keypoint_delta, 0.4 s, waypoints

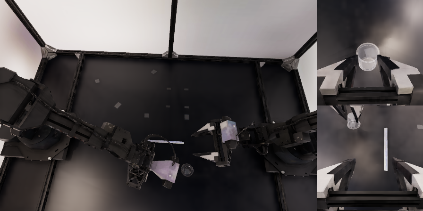R 130 687 171, -88 48 -1, -1 0 100, 60. L -55 749 105, 0 100 0, -31 0 -95, 31. Camera 782, 0 91 43, 100 0 0

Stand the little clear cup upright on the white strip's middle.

R500500500500500495500500504 L490481510531498501524498482
